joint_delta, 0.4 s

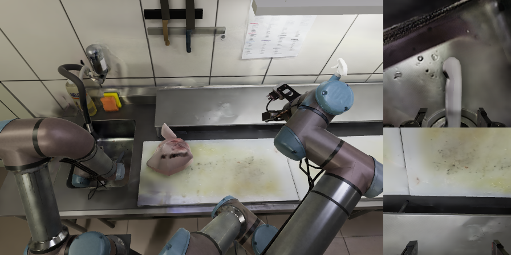R joints 45 -127 111 -94 -71 -41, 372 -362 611, 48 0 -88, 0 100 -1, 88. L joints 91 -51 133 -176 -92 27, 439 433 46, 8 -4 -100, 42 91 0, 61. Camera -94 -32 1242, 57 -2 -82, -3 -100 0

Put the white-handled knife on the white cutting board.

L501522500477500501501
